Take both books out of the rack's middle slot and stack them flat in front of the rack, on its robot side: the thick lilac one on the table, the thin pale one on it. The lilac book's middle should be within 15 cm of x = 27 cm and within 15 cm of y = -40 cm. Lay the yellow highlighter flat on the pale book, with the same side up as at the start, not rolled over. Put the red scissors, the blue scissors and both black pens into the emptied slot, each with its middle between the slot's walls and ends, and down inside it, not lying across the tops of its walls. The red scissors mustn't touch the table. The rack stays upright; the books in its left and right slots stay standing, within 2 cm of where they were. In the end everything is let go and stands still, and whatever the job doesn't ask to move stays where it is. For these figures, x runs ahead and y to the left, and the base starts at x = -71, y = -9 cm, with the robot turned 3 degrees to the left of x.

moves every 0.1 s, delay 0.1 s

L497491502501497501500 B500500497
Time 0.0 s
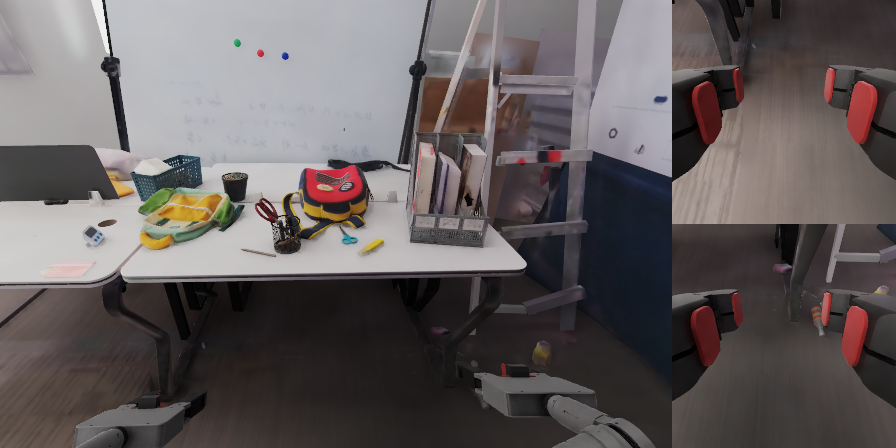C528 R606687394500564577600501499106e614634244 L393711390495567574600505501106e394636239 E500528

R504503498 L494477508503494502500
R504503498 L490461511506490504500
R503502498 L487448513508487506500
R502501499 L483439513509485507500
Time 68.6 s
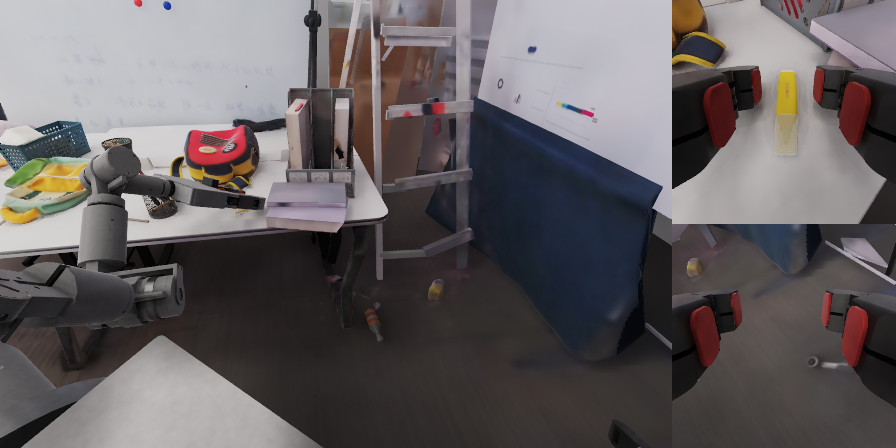C535 R670697322540564565586500448106e599638187 L427637479546553571584501445077e400612344 E531535

L499500498
L499500498
L500500499
L500499499
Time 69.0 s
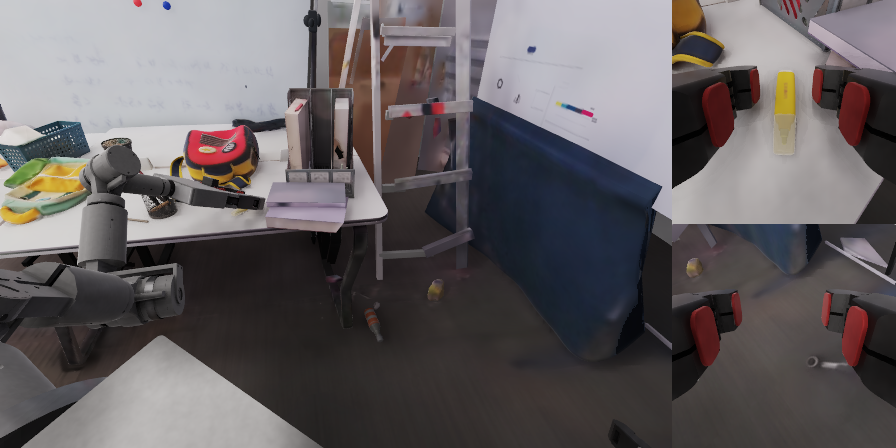C535 R670697322540564565586500448106e599638187 L427637478546553571583501445076e400612345 E531535

L500499500
L500499501500500500507
hold
hold
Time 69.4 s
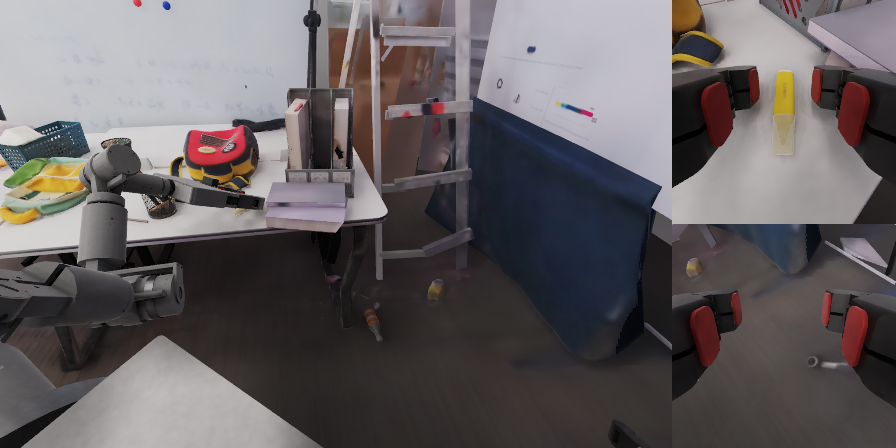C535 R670697322540564565586500448106e599638187 L427637478546553571583501445074e400612345 E531535

L500501500500500500507
hold
hold
L499500500500500500508
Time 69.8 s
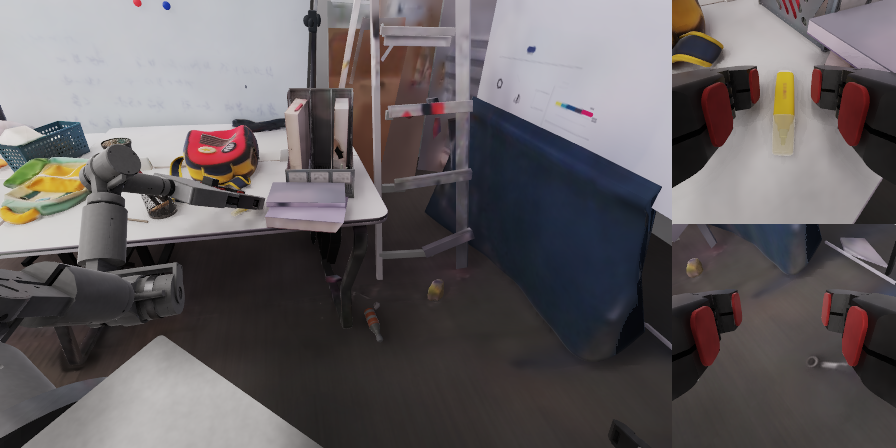C535 R670697322540564565586500448106e599638187 L427637478546553571583501445077e400612345 E531535

hold
hold
L500500500500500500507
L500499500500500500474
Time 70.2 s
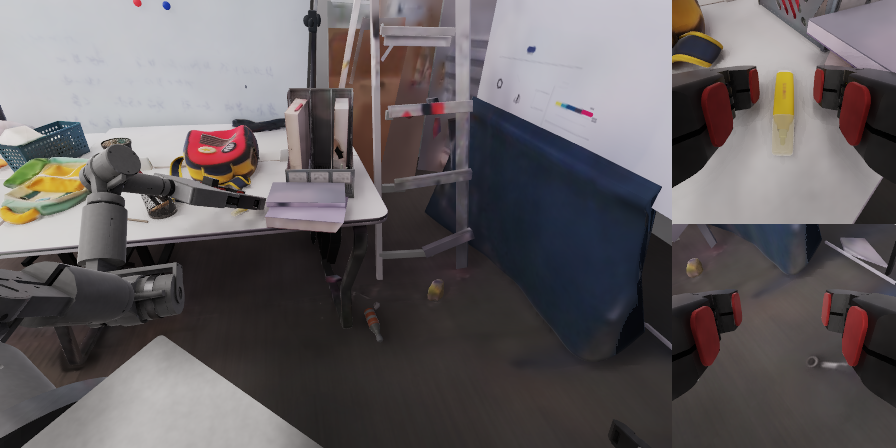C535 R670697322540564565586500448106e599638187 L427637478546553571583501445075e400612345 E531535

L500498500500500500479
L500500500500500500492
L500501500501500500489
L500501500501500500482
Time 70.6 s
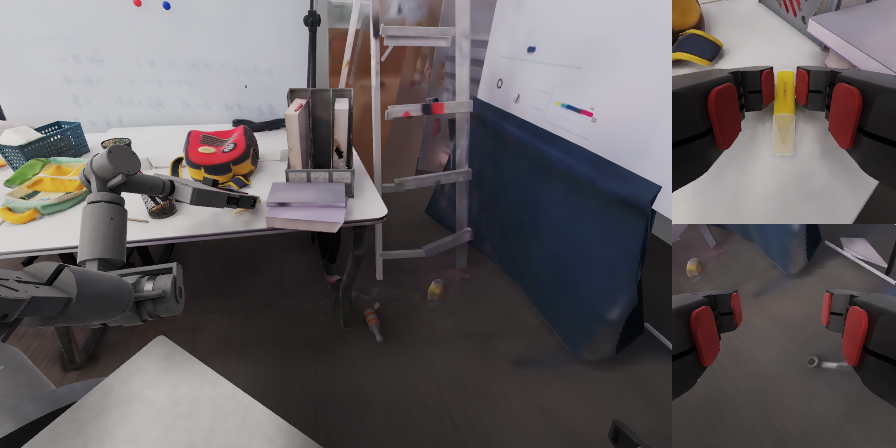C535 R670697322540564565586500448106e599638187 L427638478546554571583500445029e400612345 E531535

L500501500500500500487
L500501500500500500496
L500501500
hold
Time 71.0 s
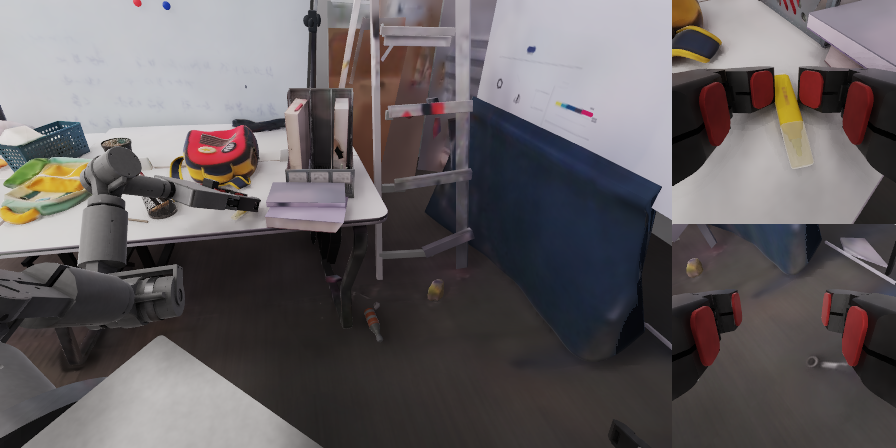C535 R670697322540564565586500448106e599638187 L427639478546554571583501445005e400612344 E531535

hold
L500493501
L501487501
L502480503
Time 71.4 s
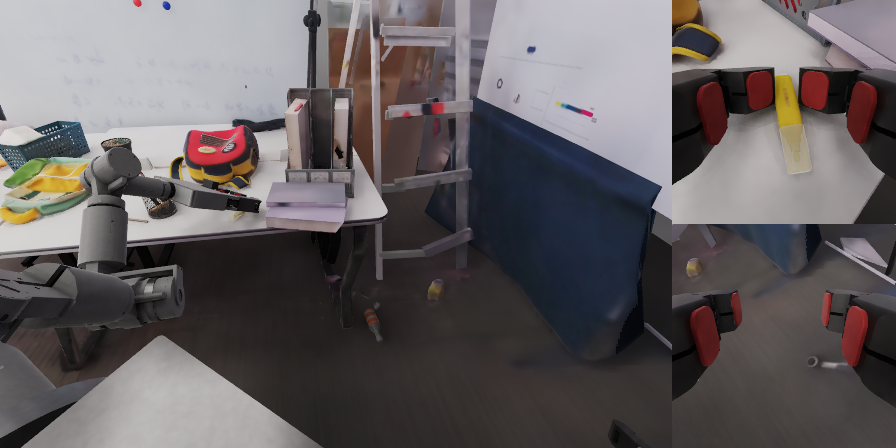C535 R670697322540564565586500448106e599638187 L427639477546554570583500445003e400612345 E531535

L503475506
L505470507
L506467508
L504474507
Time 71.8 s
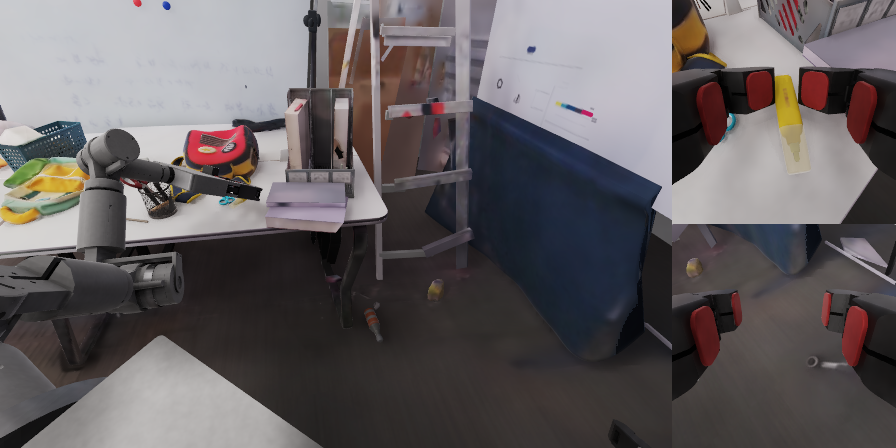C535 R670697322540564565586500448106e599638187 L429627480546554570583500445003e399607349 E531535

L503482505
L501490503
L500497501
hold
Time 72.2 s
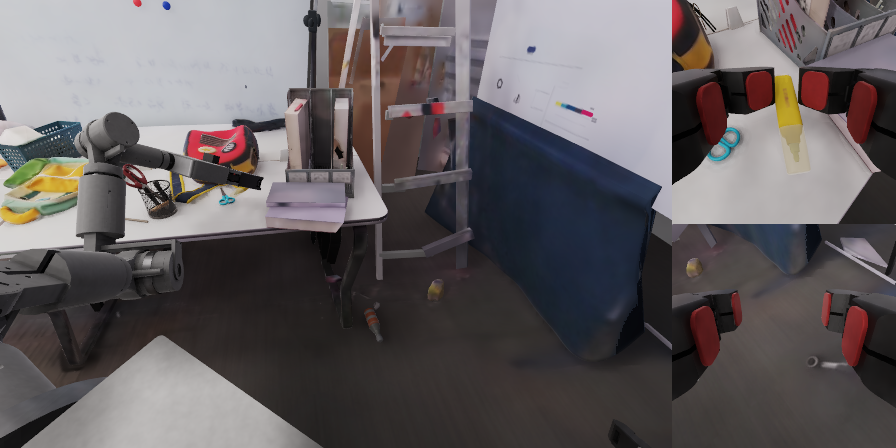C535 R670697322540564565586500448106e599638187 L430621482546554571583500445003e399603352 E531535

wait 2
L507494496
L513490493500498500498
L523484487500496500498
L531478483500495500498
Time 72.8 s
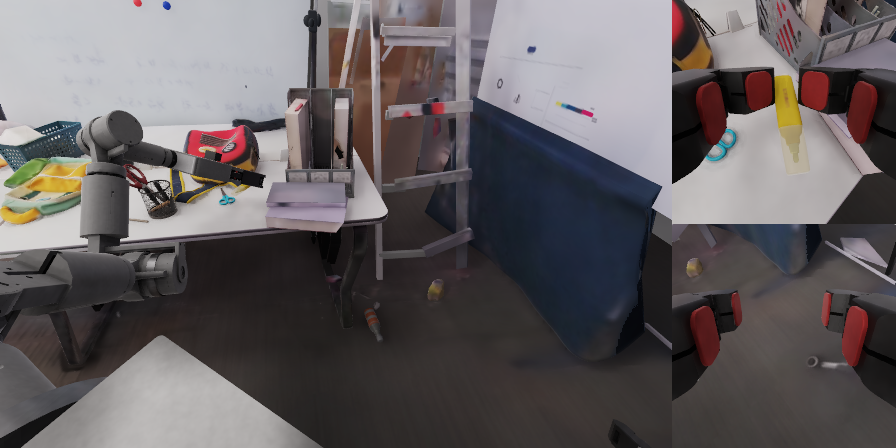C535 R670697322540564565586500448106e599638187 L433618480544554572585501447003e402603352 E531535

L538482485499494500498
L545486489499494500498
L550493497500493500498
L554500504501493500498
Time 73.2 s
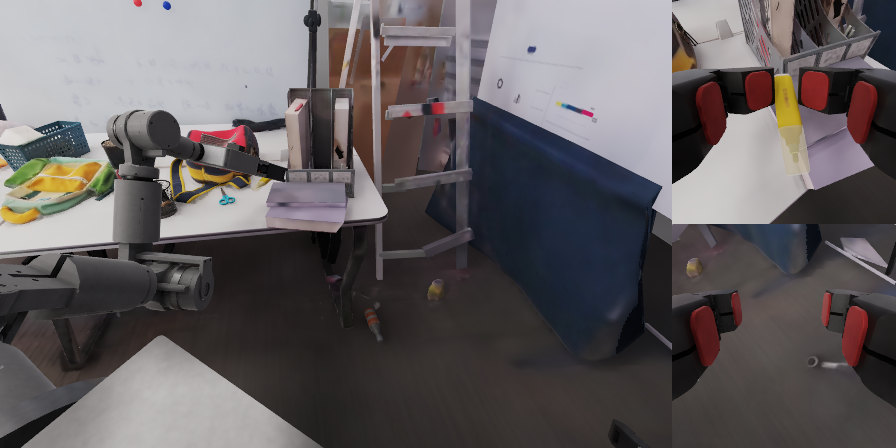C535 R670697322540564565586500448106e599638187 L451611475538554575589500455003e415606351 E531535

L554502506501493500498
L556503506500494500498
L539510505500495500498
L524517504500497500498
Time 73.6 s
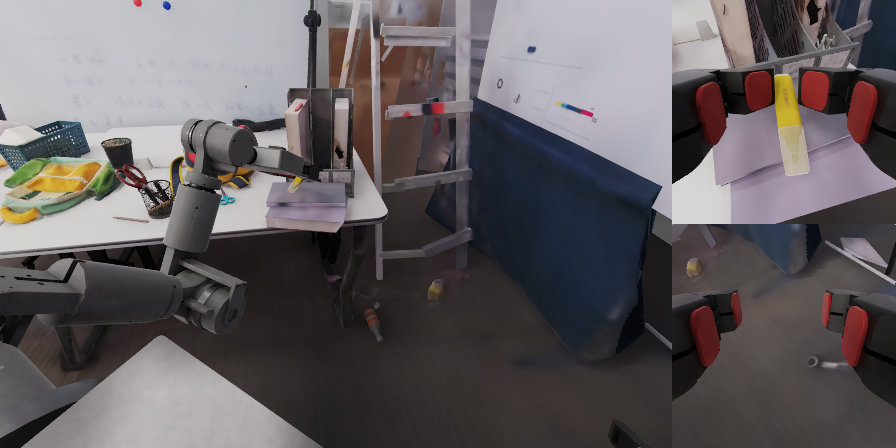C535 R670697321540564565586500448106e599638187 L475613477531554578593500463003e431607349 E531535

L511518502
L502519500
L500515500
L500511500
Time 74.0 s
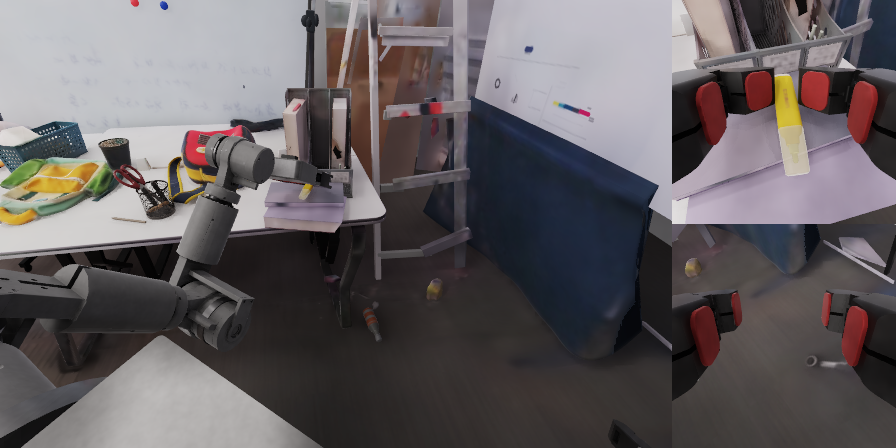C535 R670697322540564565586500448106e599638187 L479620478530554579594501465003e435610345 E531535

L500506500500500500518
L500501500500500500518
L500498500500500500540
L500497500500500500535
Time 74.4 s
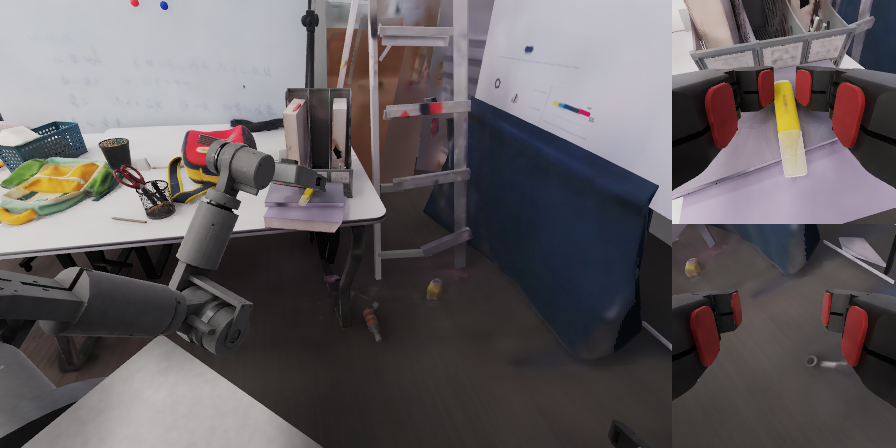C535 R670697322540564565586500448106e599638187 L479621478530553579594501465033e434612344 E531535

L500496499500500500524
L500492499500500500526
L499487499
L499480498500500500511
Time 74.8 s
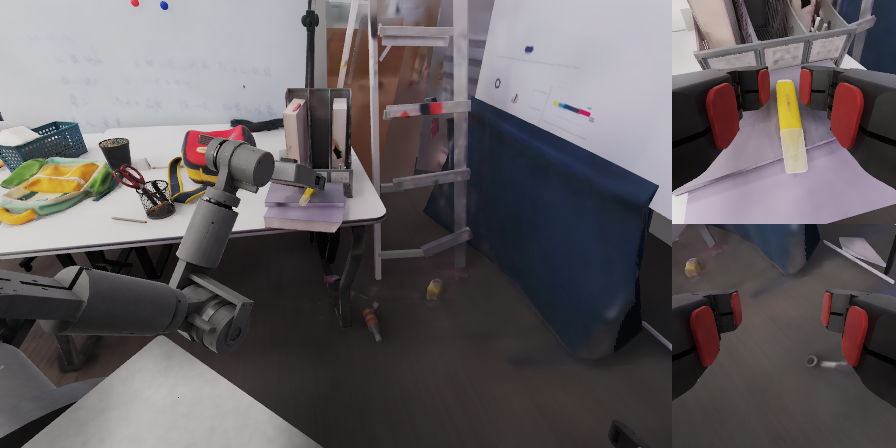C535 R670697322540564565586500448106e599638187 L478620477529554579594501465056e434611345 E531535

L500478500
L501479503500500500492
L504475513497499501488
L507473521493498502500
